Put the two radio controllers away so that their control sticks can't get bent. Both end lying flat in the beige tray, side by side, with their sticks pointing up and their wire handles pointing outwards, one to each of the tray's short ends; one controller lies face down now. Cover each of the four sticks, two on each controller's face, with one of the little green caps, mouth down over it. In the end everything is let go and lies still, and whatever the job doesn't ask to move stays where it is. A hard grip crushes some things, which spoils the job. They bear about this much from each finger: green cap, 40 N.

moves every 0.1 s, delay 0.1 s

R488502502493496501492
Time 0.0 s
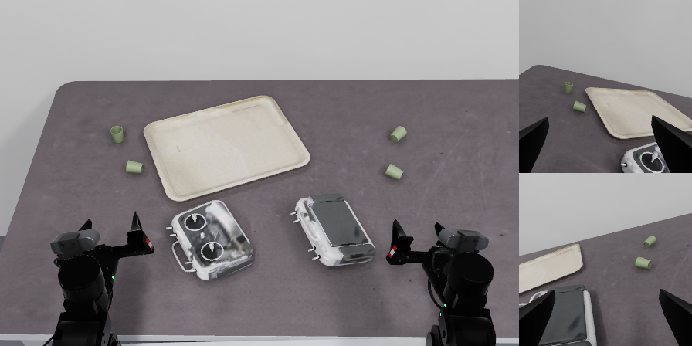C547 R575708415479511597594529517091 L433700411501504600597475500093

R477504504486491501492
R458506508474486498476
R444510511465482494480
R436513511462483485470
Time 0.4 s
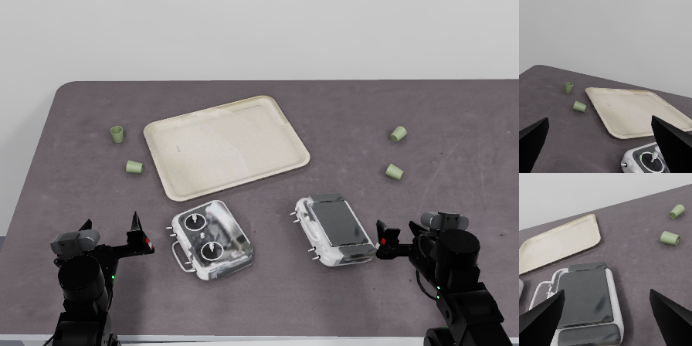C547 R559710417461539583591533526067 L433700411501504600597475500093

R436515511463486478479
R439516509468490472470
R442517508471492467480
R458515505480495471482
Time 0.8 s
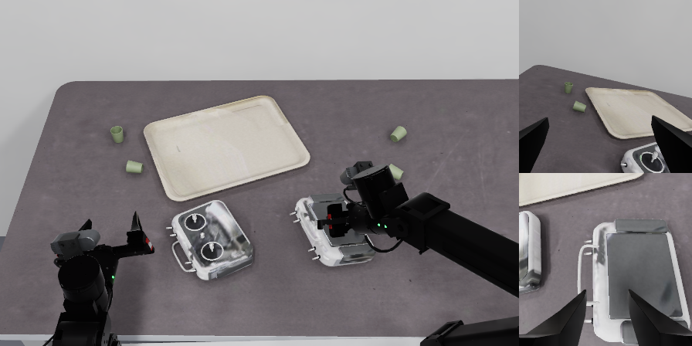C547 R532714422469581549593516533028 L433700411501504600597475500093

R475512503487497477490
R493507501493500486495
R501505501497501493500
R505503500499501496500
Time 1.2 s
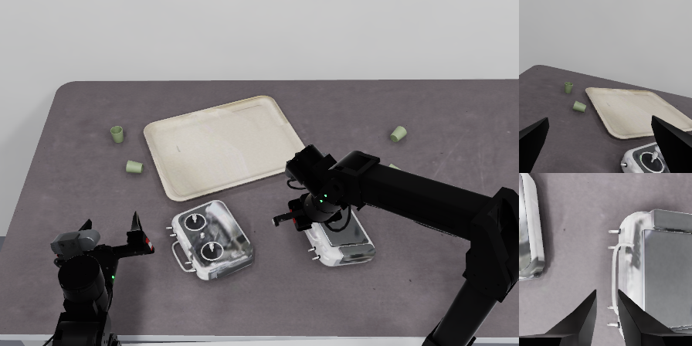C547 R525717422483591538593502536019 L433700411501504600597475500093

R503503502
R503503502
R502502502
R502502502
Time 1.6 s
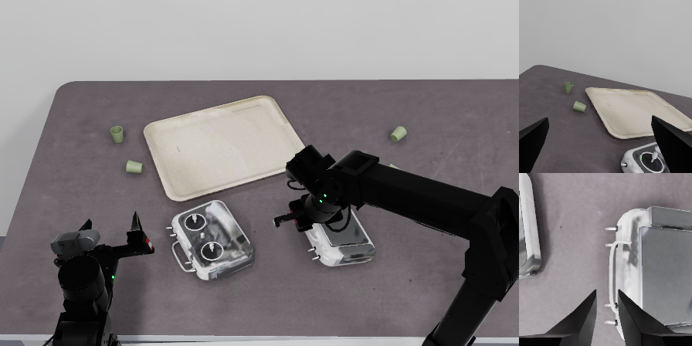C547 R525717422485591538594501535019 L433700411501504600597475500093

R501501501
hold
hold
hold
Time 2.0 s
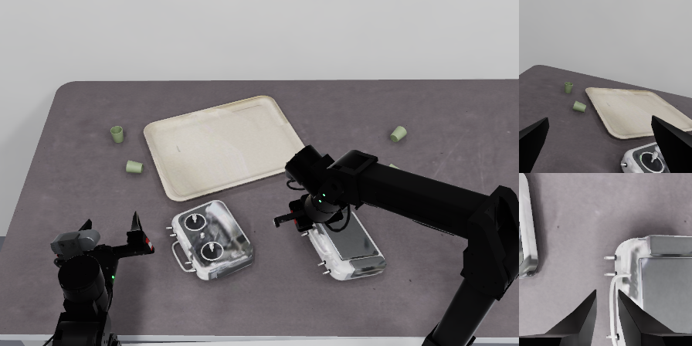C547 R525717422486591538594500535019 L433700411501504600597475500093

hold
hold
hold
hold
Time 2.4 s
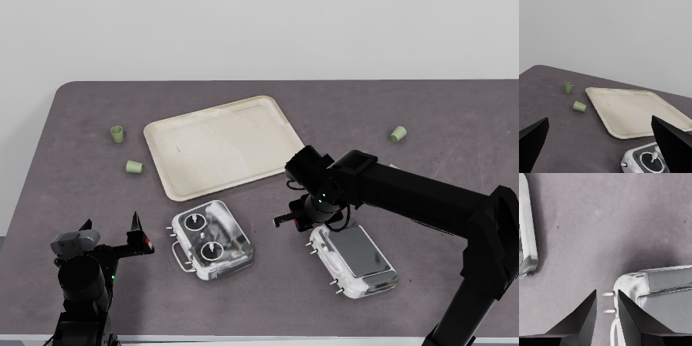C547 R525717422486591538594500535019 L433700411501504600597475500093

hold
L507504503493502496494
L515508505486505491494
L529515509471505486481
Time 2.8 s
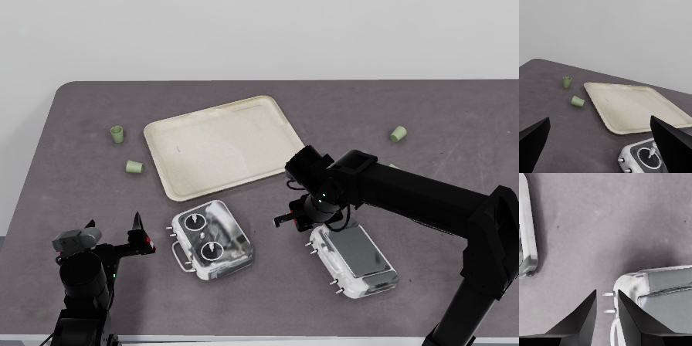C547 R525717422486591538594500535019 L436702412505512599596471499088

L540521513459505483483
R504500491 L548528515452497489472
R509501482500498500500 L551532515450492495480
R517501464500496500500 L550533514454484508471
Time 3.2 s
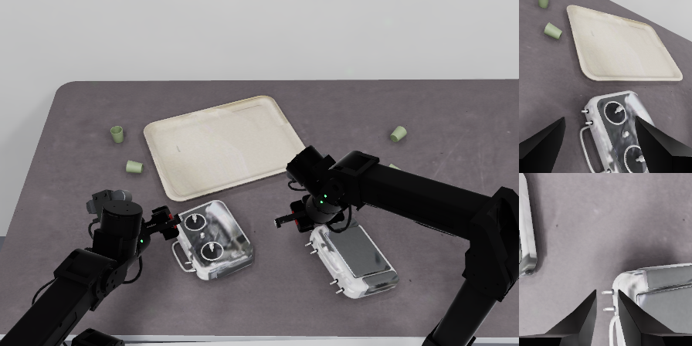C547 R528717418485591538593500536019 L458712419510571569591466522050

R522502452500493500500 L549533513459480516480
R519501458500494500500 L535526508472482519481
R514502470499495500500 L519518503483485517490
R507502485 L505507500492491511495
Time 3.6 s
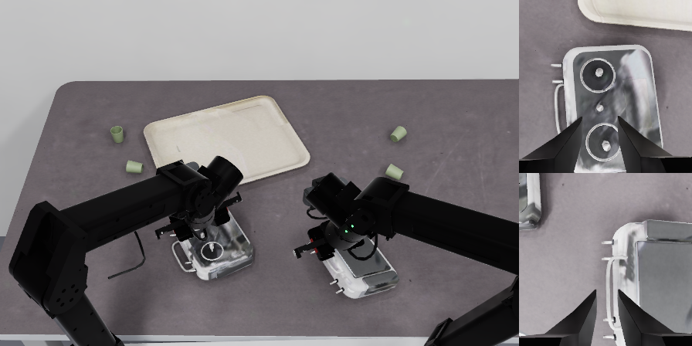C547 R534717404482591537590500543019 L473721422485590541589494545027

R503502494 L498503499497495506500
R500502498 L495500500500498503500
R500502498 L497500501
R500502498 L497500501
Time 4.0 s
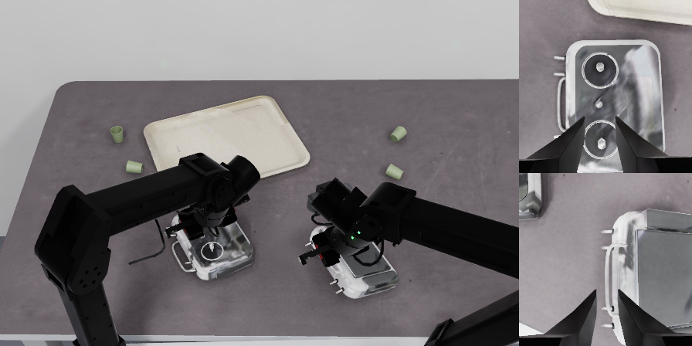C547 R534717403482591537590500544019 L473721422481590539588498548027

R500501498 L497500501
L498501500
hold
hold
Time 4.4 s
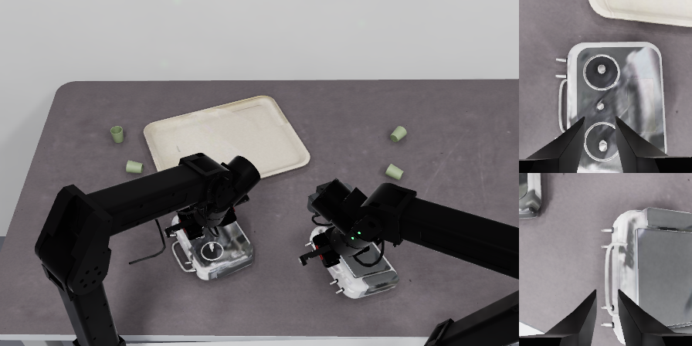C547 R534717403482591536590500544019 L472722422480590539588499548027

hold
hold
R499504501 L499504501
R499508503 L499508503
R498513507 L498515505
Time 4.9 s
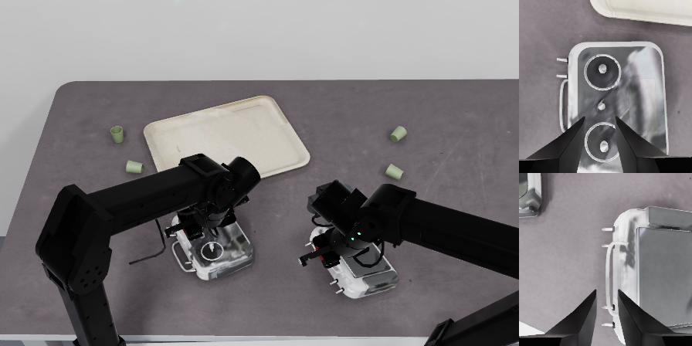C547 R534719403482592536590501544019 L472724423479590538587500549027

R497516510501501500500 L498519507
R495516510 L499519507
R495515509 L500517507
R496511508 L500514505
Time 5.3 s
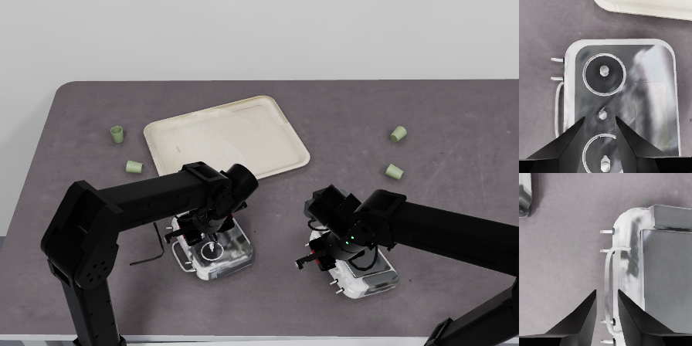C547 R533726406483592536590500543019 L471731424478590538587500549027

R497509506 L500511504
R498505504 L501506503500501500495
R499502502 L501502502500501500495
L500501501500500500475
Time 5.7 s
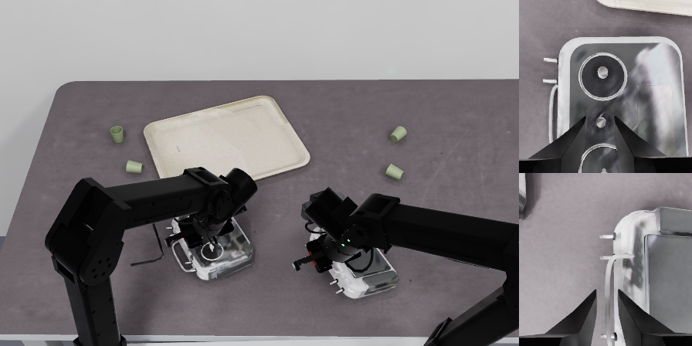C547 R533728407482591537590500543019 L471733425478590538587500549016

L501500501500500500477
R500500501500500500482 L500500501500500500491
R500500501500500500482 L500500501500500500492
R500500500500500501495 L500494501501500500492
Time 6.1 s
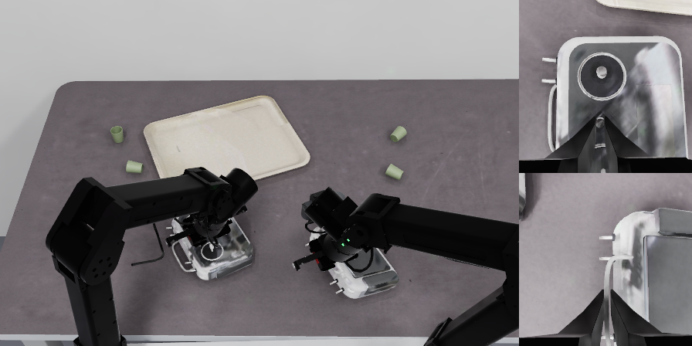C547 R533728407482591537590500543006 L471733425478590538587500549008

R499500500500499501495 L500489501501500499492
R501496502499500503495 L500478502
R503492503497500506495 L500467506
R506489503496500509495 L499464520503500499493
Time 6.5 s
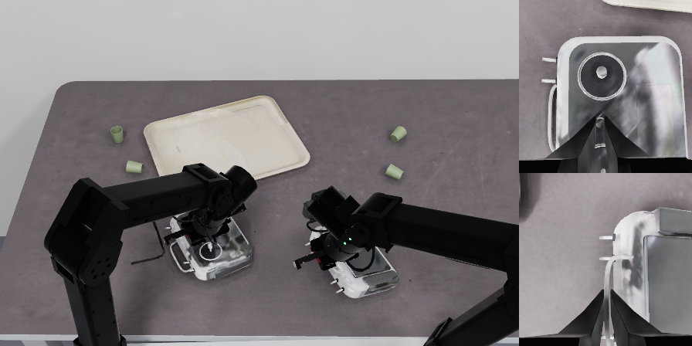C547 R533727408479591535590505543006 L470728424478591536587502549008

R507487504495499510495 L496468530503499499493
R510485505494499512495 L493481539
R512483506493499514495 L492491544
R514482507493499515495 L493495547502502500493
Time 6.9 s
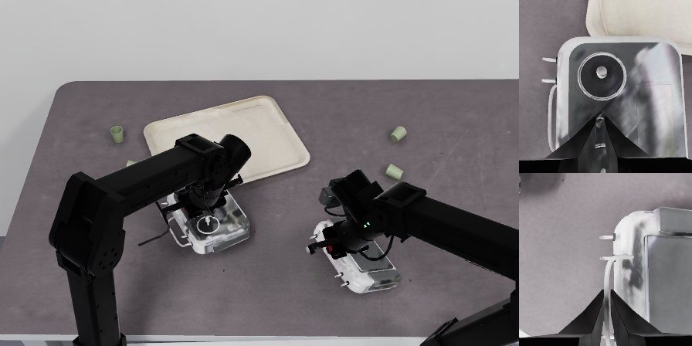C547 R537721409463589527588524541006 L468722437478591535586502550008

R515482507494499516495 L494494549503503499492
R517483508493499516495 L495492549503503498492
R519484508492498516495 L495493550504504499492
R521484509492498518495 L495493549504505499492
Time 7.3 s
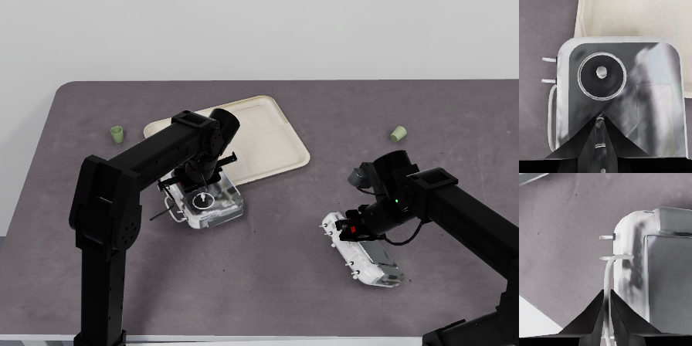C547 R544715413441579516578551536006 L464722456479591535588502548008

R522485509493499520495 L495493548504505499492
R522487509493499520495 L494492549504506499492
R522489509493498519495 L494492549504506500492
R511477511495499515495 L495493543504506500492
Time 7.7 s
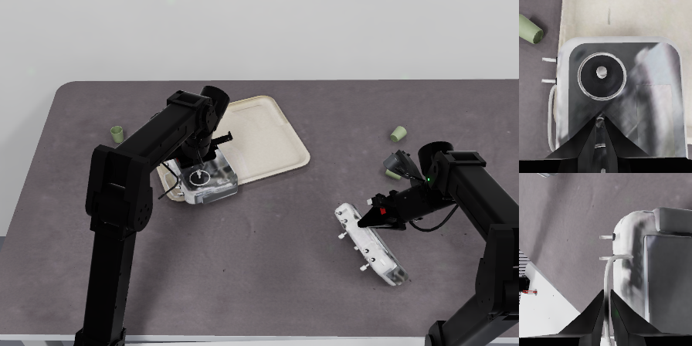C547 R553710417423564508563572528006 L461723473481591537591502542008

R500463513498500512495 L496493538504506500492
R480461524499502514495 L499492528504505499492
R463466533498503519495 L500492522504503499492
R454478538496503522495 L502491513503502499492
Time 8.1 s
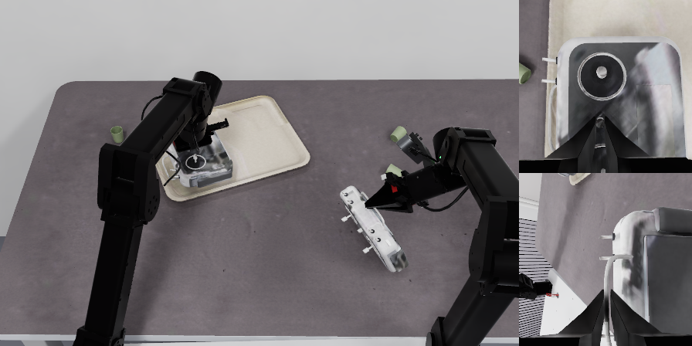C547 R547704427418556508557579523006 L459723482482591538592502538008

R455483540496504523495 L503492509504501499492
R458490539495502522495 L503491506504501499492
R461495537495500522495 L503491507504501498492
R469494526496499518495 L503491507504501498492
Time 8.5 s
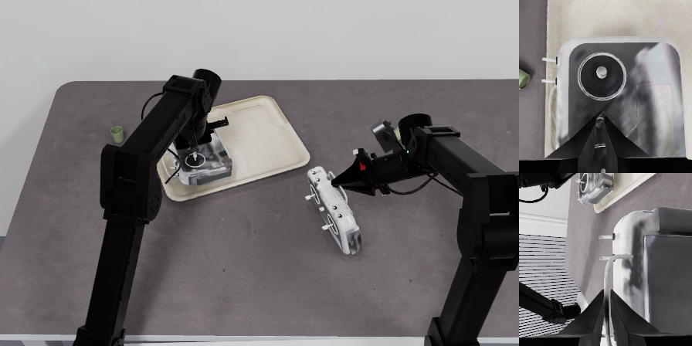C547 R535707440410543509544589514006 L459723482482591538593503538008

R477489517498498515495 L503491507504500498492
R486483506500497512495 L502492507504500499492
R492484501501497509495 L501494505504500499492
R495484498502497507495 L501497503
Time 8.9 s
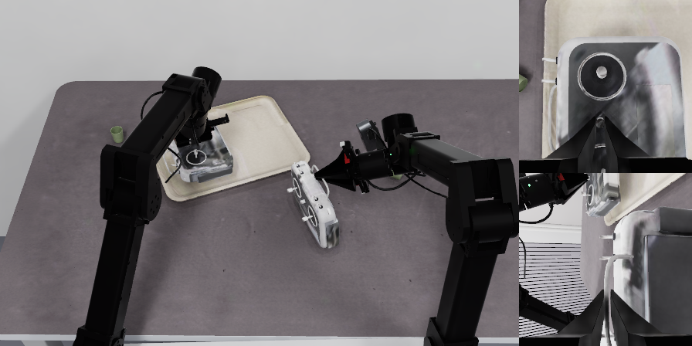C547 R530708445407537509538592510006 L460722483484590541593500537008

R495484497502496507495 L500497501
R495485496502496507495 L500498500
R495485496502496507495
R496486497502496506495
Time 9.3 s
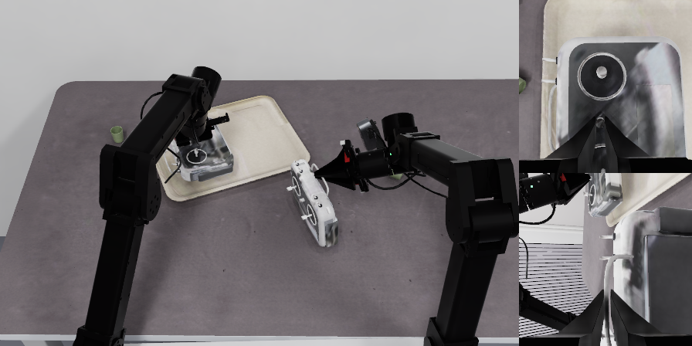C547 R529707445406534508534593512006 L460721484484589542593499537008

R498490498501497504495
R498494498501498502495
R499498499
hold
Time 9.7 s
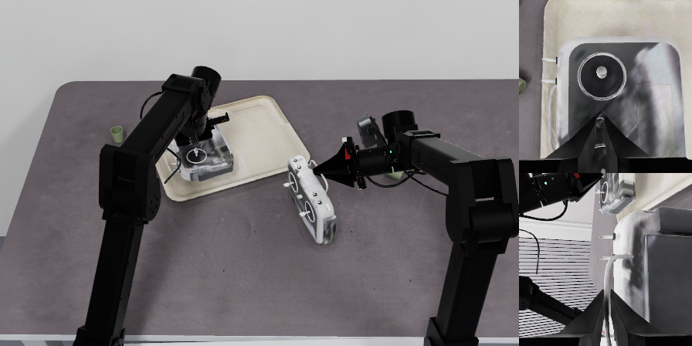C547 R529705445405531507532594513006 L460721484484590542593500537008

hold
hold
hold
hold
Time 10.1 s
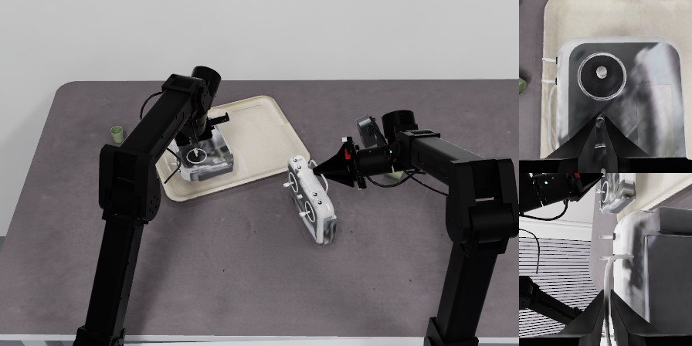C547 R529705445405531506532594514006 L460721484484589542593500537008

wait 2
R502507501 L501503502
R505513502 L502507504
R510518504499500500495 L503514508
R515519505 L504520511
R520514506 L503522510
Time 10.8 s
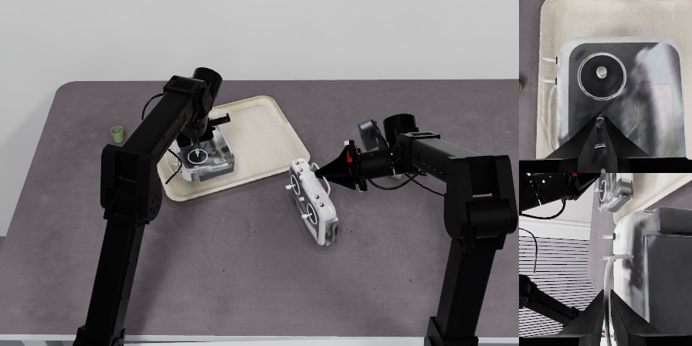C547 R532709446404529505529595513006 L461726486484589542593500537008

R523511507 L503521507
R528514510500501496495 L502517505
R530516511500501495495 L501516504
R535522511502501492495 L501512502499500500519
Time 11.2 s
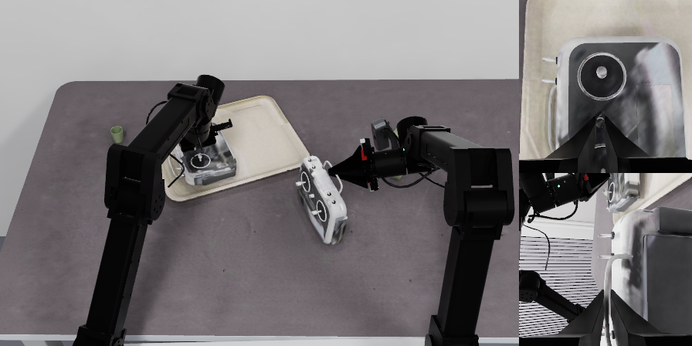C547 R540709450404526505526596511006 L462730488484589542593499537008

R538527512505501488495 L500507501499500500518
R540535513508500480495 L500506498498500500513
R541543514511499472495 L500510494496500500500
R538549512512499467495 L501506492495500500500
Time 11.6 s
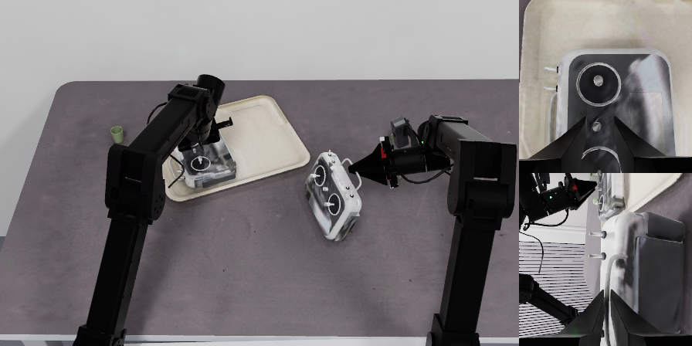C547 R552714455407535509536592515006 L462729490484588545593498538024

R534553510511498465495 L501501489495500500500
R529554507509499466496 L500488488496500501500
R526552502506499468496 L499478487497499501500
R523548498503500471497 L481485497501495503507
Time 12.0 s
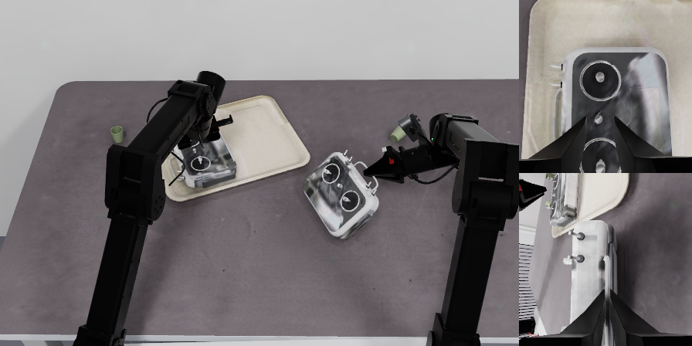C547 R562725461422559520562572531005 L461721488482587546592498539026

R520546496500500473497 L463498506505491505507
R516543494499500476496 L450513514506488507508
R515544493498501476496 L448517519508488507506
R512540491497501479496 L451516520509488507508
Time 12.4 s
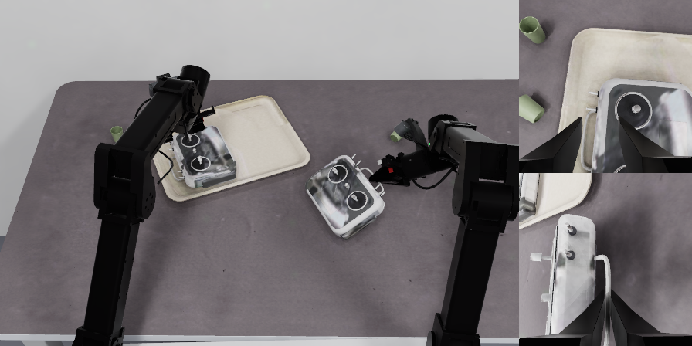C547 R566733463434570525574557535005 L446722493470581551586501550035

R509534490496501483496 L452516520509488507506
R507527489495501487514 L452517520509488507508
R505523488494500490509 L451522519507488507506
R503517488493500493505 L454521517506489507508
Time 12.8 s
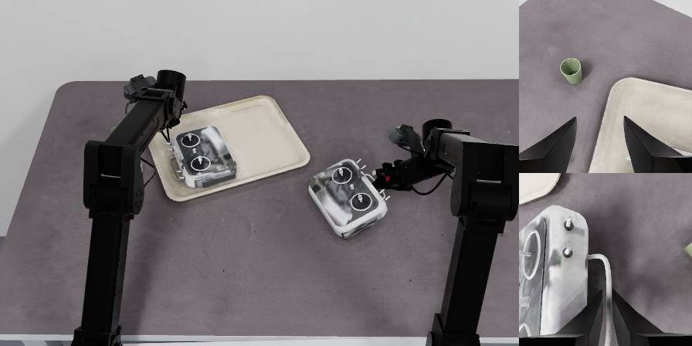C547 R567738463442577527580549536015 L425726502452568556576499566046

R504514490494501495500 L457519516506490507505
R510506487494501495500 L470515512504493505505
R515497484494501495500 L480513508502495503500
R516480481498501490500 L491512503
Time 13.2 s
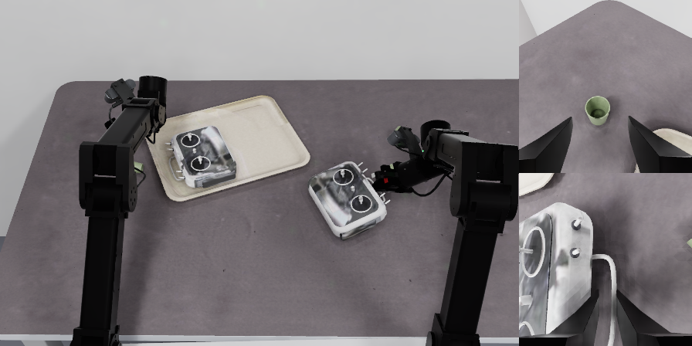C547 R569736460443578525581548535015 L413727507443560556569498573051

R514466480503501485500 L497512500
R489467478517503476509 L500512498497500500500
R468478477527506468509 L500512498496500500500
R469485488528509474508 L500512498496501500500
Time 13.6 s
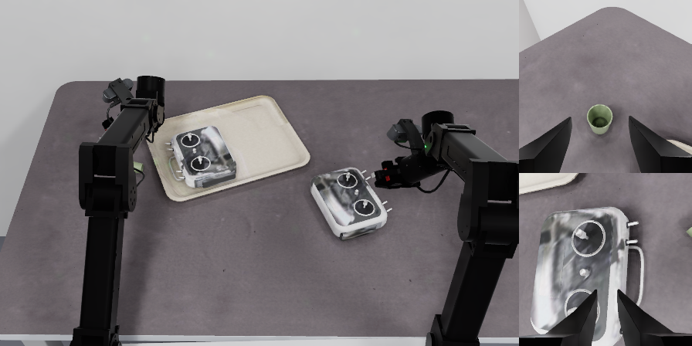C547 R558722450461581544588517545023 L413728507442560556568498573051

R486487499524512484500 L500510497497501500500
R506497505513512490500 L501506498
R511500505506509494500 L501503500
R514503505502508495500
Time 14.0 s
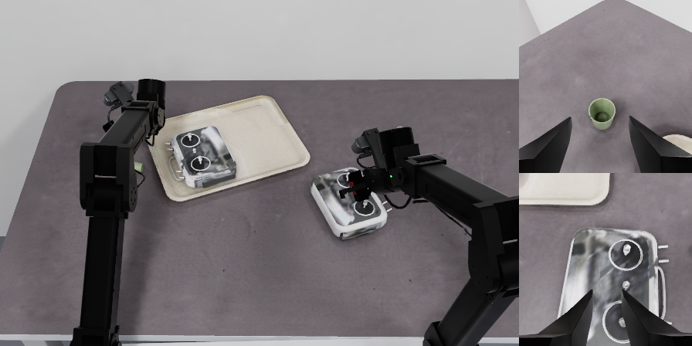C547 R553719450469576558591504542026 L413730506442561555569500573051

R513504503501506495500
R512504503501506496500
R511503503501506496500
R510503502500505496500
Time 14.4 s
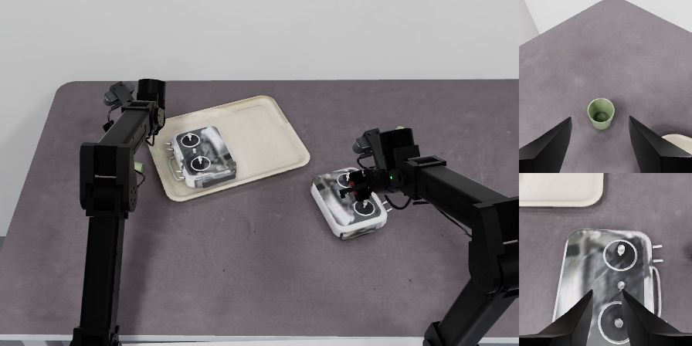C547 R555720450473576559592502539026 L413730506443561555569500572051

R506501501500503498500
R503501500
R502501500
hold
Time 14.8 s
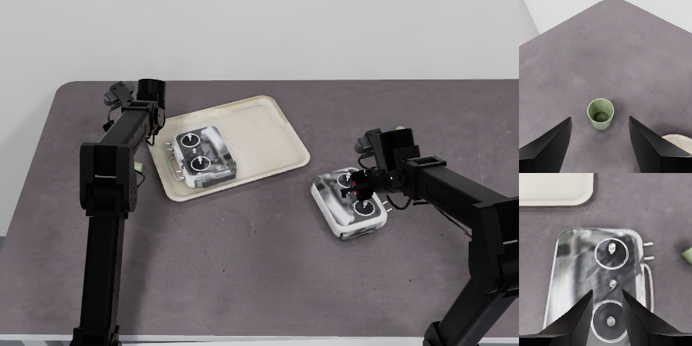C547 R556720451475576560593501537026 L413730507443561555569500572051

hold
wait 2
R500505502 L498504502
R500509505500501499500 L497507503
R500516510500502499500 L494513506
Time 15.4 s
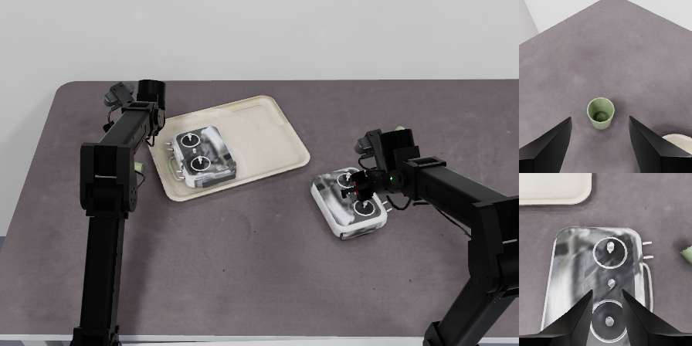C547 R557723452477577560593500536026 L412733507443561554569500572051

R499519513501503500500 L492516509
R498519512 L492517509
R497517510 L492516508
R497513508 L494510508501500500494
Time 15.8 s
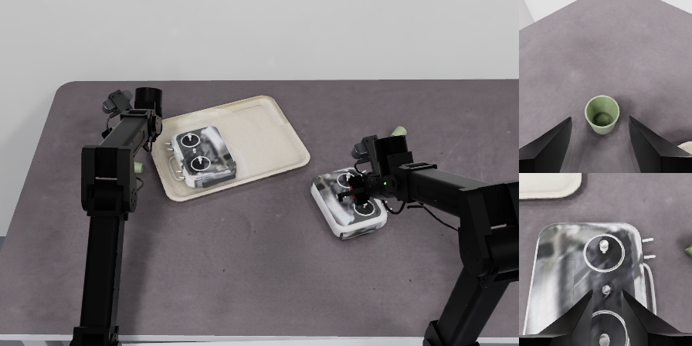C547 R557730455478577560594500534026 L409741509442561554569501573050

R498511506 L496507507501500500494
R498505504 L498502504501500500469
R498501502 L500499502501500500472
R498499501500500500475 L500497502501500500485
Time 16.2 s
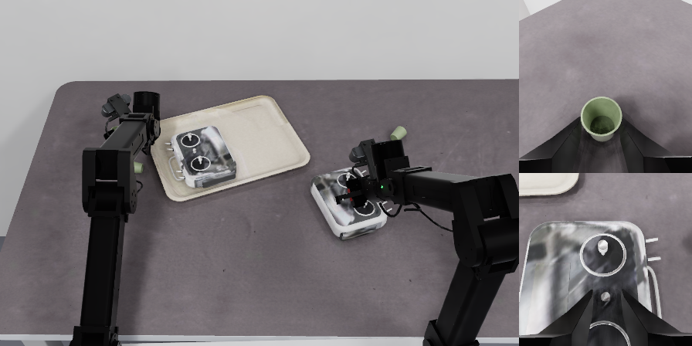C547 R557732456478576561594500534026 L408743510442561554569501573027

R499500501500500500475 L500496502501500500492
R499500501500500500489 L500485501501500500493
R499500501500500500493 L501474500500500499493
R499494502500500500493 L507466481494502490490
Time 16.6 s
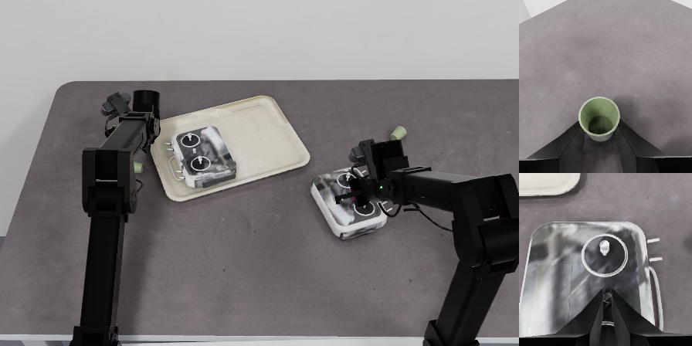C547 R556732456478577560594500534008 L409738510444564553569500572027

R500488502501500500493 L512462463489503481490
R498477502 L518474444484501471490
R496466504 L523492431478498464490
R486460516505498502493 L527506423474493459490
